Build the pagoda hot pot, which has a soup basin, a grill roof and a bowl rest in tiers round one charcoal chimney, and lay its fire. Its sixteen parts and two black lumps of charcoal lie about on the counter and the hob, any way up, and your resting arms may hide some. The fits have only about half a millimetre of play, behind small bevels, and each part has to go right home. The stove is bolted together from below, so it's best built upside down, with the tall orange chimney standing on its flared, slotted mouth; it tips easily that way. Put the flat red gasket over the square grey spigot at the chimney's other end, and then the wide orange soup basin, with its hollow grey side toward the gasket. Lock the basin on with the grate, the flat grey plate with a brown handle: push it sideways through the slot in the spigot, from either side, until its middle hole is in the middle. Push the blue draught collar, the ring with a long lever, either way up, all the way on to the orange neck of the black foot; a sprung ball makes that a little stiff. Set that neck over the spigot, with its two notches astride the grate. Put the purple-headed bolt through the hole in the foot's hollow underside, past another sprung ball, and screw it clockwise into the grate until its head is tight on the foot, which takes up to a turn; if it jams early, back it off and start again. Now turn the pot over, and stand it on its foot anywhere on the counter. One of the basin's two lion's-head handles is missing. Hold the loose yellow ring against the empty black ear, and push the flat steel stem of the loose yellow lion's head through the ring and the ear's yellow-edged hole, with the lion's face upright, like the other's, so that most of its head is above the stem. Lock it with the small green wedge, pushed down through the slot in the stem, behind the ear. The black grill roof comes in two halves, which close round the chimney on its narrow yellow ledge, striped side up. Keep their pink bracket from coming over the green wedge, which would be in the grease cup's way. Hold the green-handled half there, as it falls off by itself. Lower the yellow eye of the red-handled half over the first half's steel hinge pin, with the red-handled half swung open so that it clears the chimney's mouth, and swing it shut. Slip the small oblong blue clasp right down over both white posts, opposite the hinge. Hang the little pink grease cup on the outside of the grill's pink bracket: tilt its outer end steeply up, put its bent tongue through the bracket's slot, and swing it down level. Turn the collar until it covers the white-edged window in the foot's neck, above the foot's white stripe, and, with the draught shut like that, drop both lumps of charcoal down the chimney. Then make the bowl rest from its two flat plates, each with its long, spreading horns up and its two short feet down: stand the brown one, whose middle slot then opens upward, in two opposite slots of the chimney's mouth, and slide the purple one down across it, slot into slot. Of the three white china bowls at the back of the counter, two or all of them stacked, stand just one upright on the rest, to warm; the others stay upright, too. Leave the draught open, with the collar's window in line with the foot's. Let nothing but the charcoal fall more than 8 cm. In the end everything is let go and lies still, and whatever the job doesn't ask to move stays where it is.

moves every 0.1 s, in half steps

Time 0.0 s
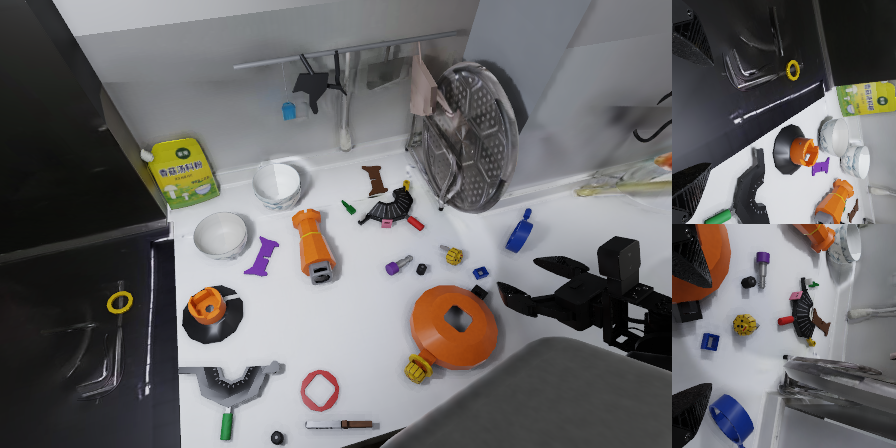C556 R586666333461559571587499549092e604655215 L405665260511558580599501486092e464646161

R498500500503488488500
R496500501506478477500
R492504500504474472500
R484506498504472472500
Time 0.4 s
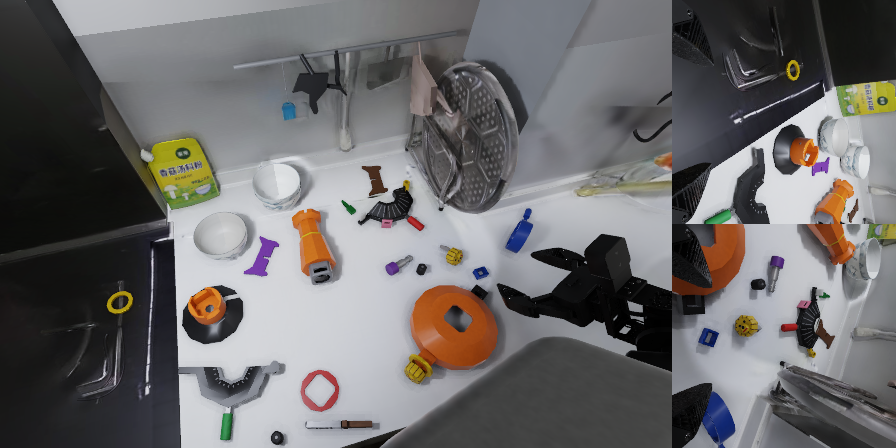C556 R585665334461563567577483561092e612652216 L405665260511558580599501486092e464646161

R477506501506470473500e568470508
R475506502506470473500e566468516
R470506503504472474500
R464504506506472475500
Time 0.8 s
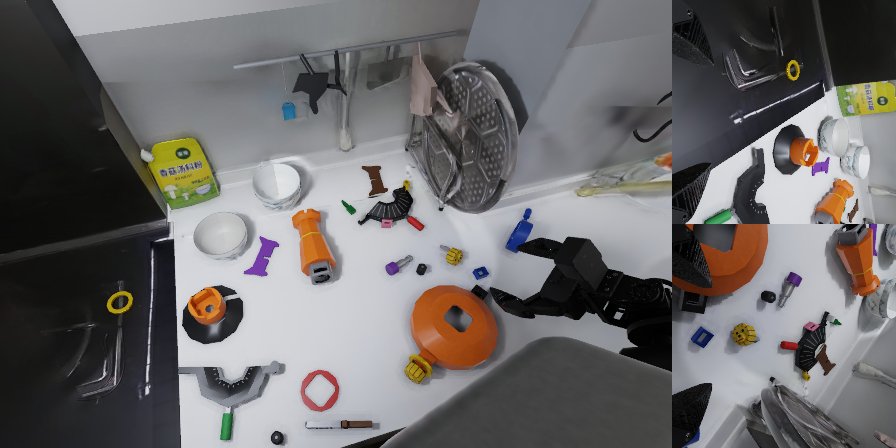C556 R579666335460567562559467574092e625646220 L405665260511558580599501486092e464646161

R455500508506468475500
R453502509506468475500
R448500512507468477500
R441500513507468477500
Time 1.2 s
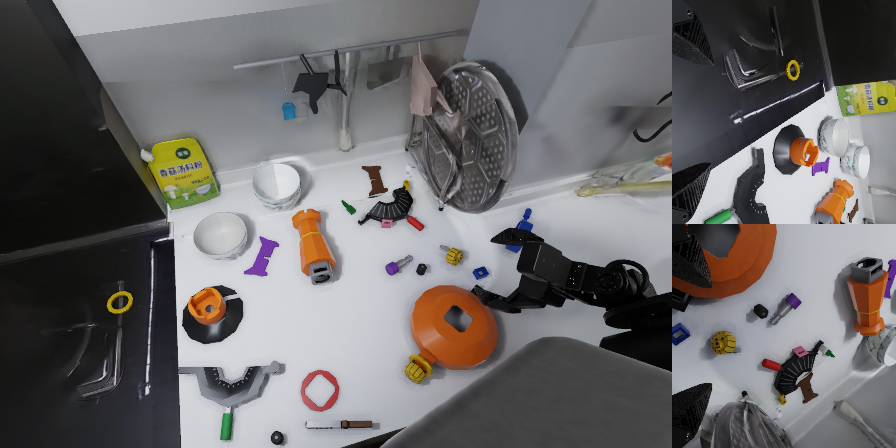C556 R570666337459572556534455582092e634640232 L405665260511558580599501486092e464646161

R439500514507468477500
R435500514507468477500
R433500515507468479500
R428500516507466479500
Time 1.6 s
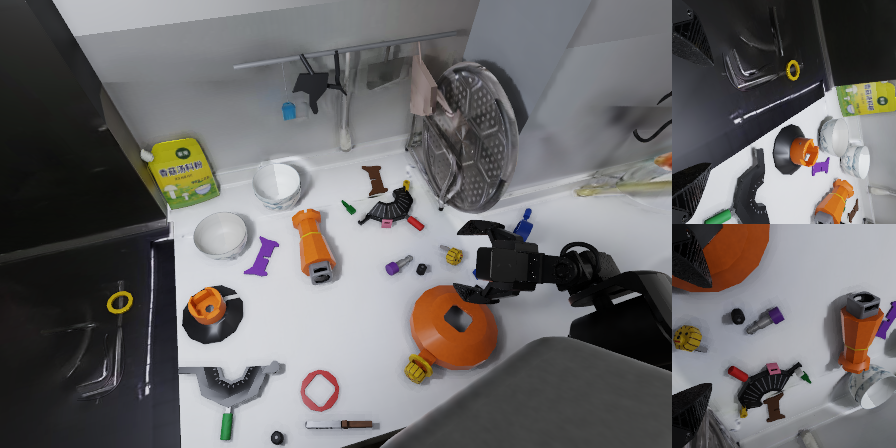C556 R557666340458576550507447585092e637635248 L405665260511558580599501486092e464646161

R428498518507466479500
R428498518507466479500
R456498514505480489500
R456498514505480489500
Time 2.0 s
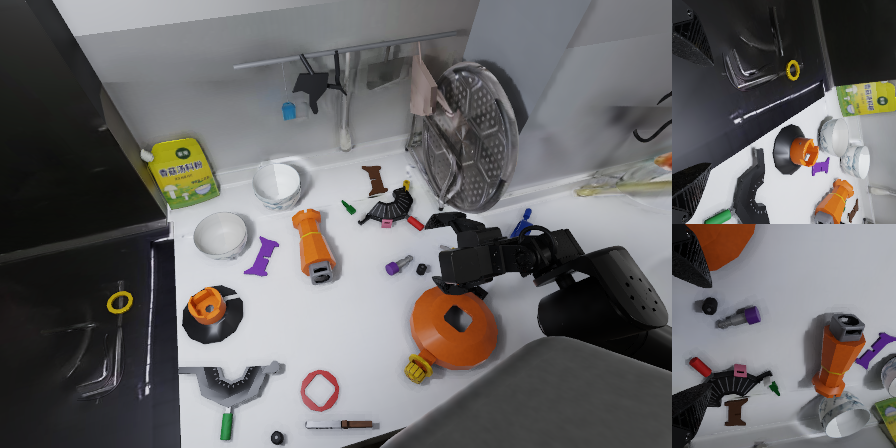C556 R545666343458579545484444582092e634632262 L405665260511558580599501486092e464646161

R441500515506472485500
R454498512505480489500
R456498514505480489500
R439502514506470485500
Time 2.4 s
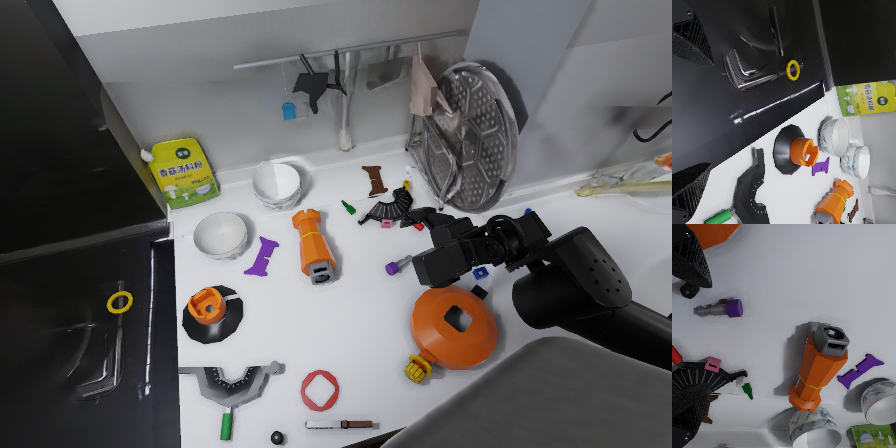C556 R534666345458581540464444575092e629632271 L405665260511558580599501486092e464646161

R456498514506480491500
R456498514506480491500
R441502515505470487500
R432502519508466485500
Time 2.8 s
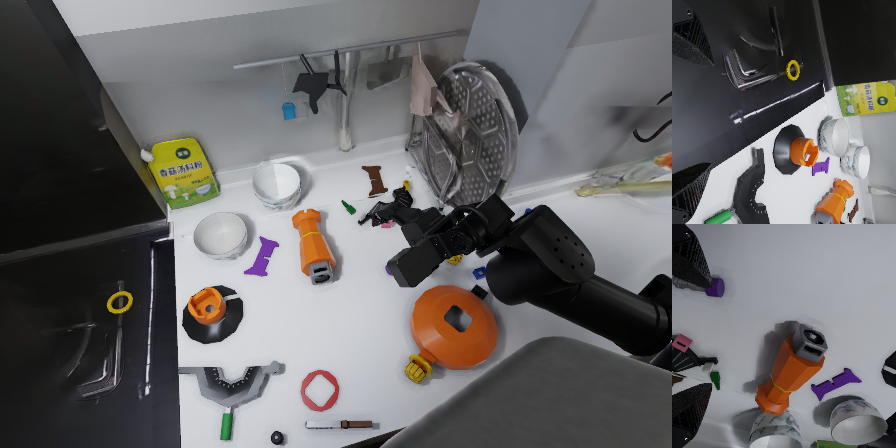C556 R523667348458583536446445563092e621631280 L405665260511558580599501486092e464646161

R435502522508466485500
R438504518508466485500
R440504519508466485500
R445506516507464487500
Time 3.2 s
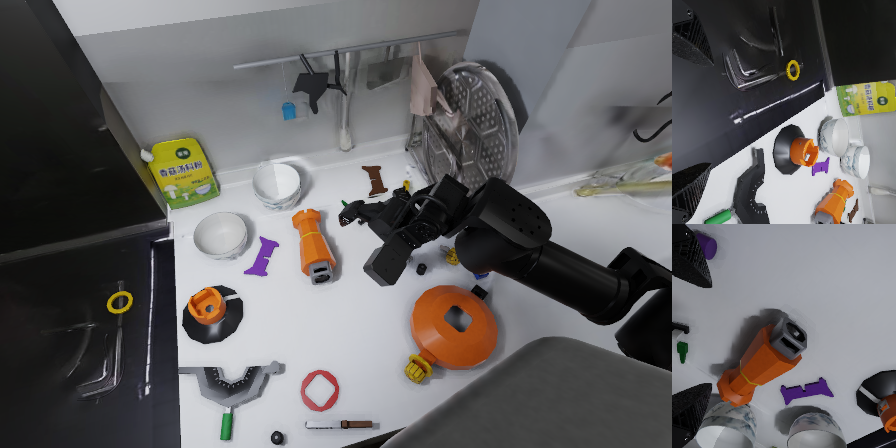C556 R510668351458586529426449543092e611628289 L405665260511558580599501486092e464646161

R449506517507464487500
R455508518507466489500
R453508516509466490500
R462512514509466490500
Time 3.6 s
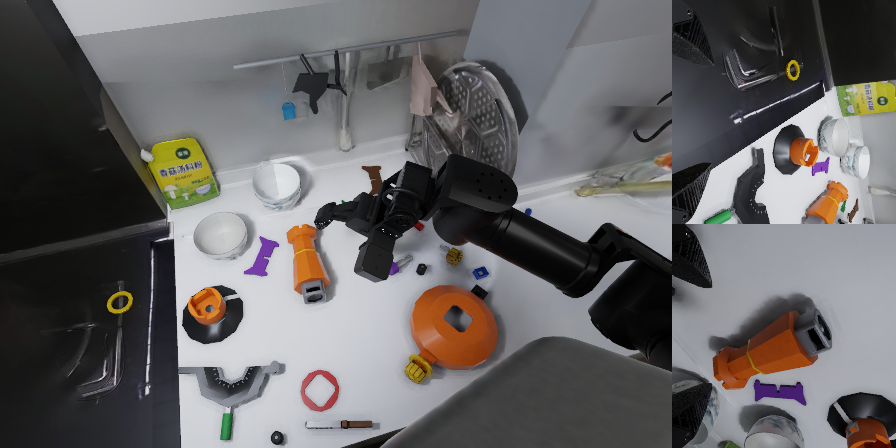C556 R501670353458588523413454519092e602623296 L405665260511558580599501486092e464646161

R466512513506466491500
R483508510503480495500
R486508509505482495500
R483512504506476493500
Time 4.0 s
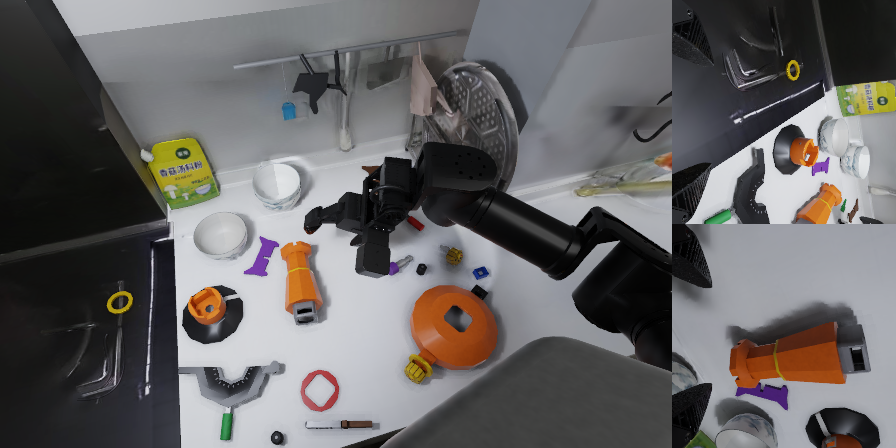C556 R496672355458589518409458500092e595618300 L405665260511558580599501486092e464646161

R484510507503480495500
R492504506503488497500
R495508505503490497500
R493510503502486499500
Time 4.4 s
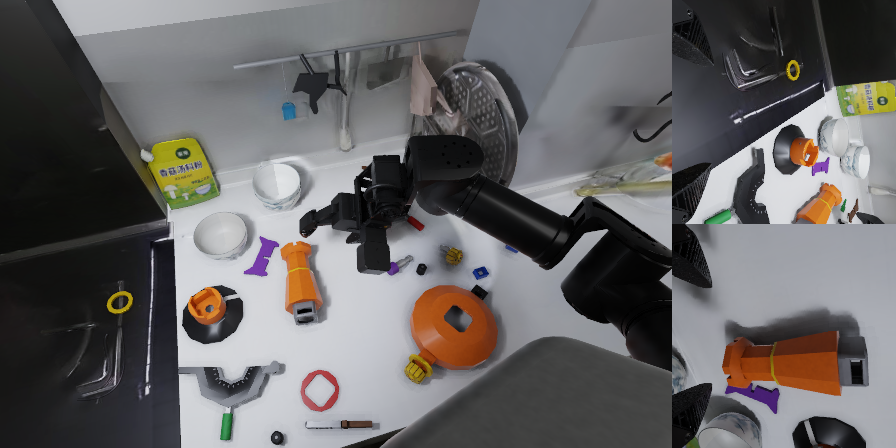C556 R494674355459590515409460490092e590615302 L405665260511558580599501486092e464646161

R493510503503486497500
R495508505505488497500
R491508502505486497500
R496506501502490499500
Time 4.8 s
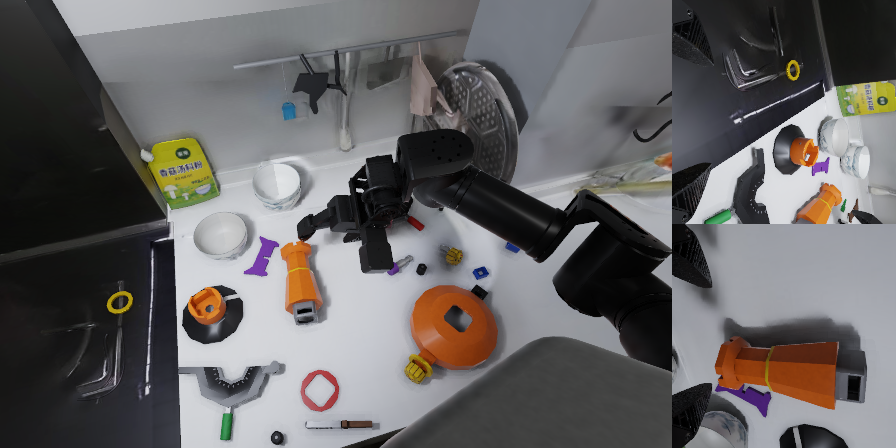C556 R493676356459590514410462480092e587613304 L405665260511558580599501486092e464646161

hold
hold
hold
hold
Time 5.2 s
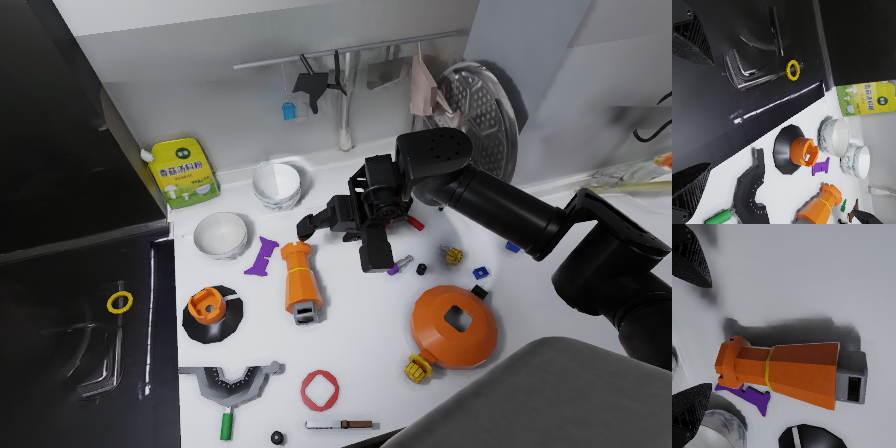C556 R493676356459590514410462479092e587613304 L405665260511558580599501486092e464646161

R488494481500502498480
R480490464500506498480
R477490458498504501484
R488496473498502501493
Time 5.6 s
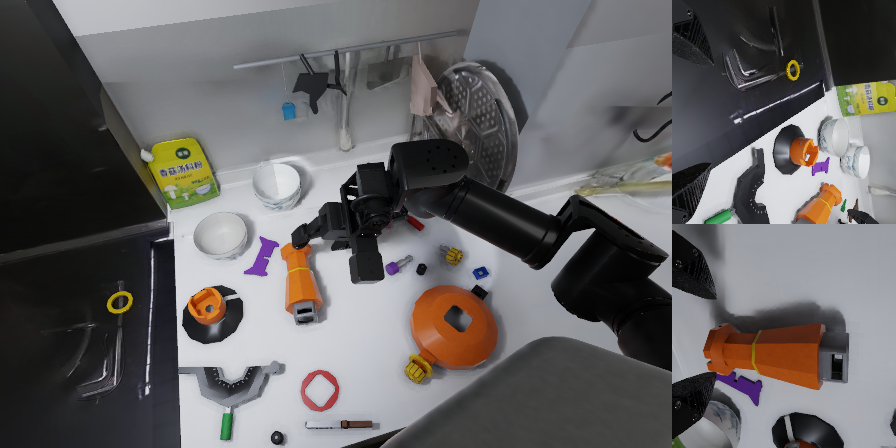C556 R489674350460590515409463482073e587615303 L405665260511558580599501486092e464646161

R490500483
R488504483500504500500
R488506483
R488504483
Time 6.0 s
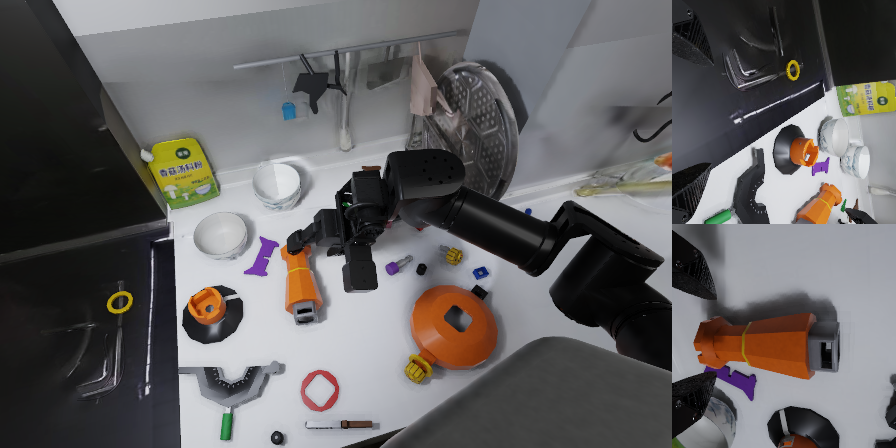C556 R487675347460590516409463483073e587617302 L405665260511558580599501486092e464646161

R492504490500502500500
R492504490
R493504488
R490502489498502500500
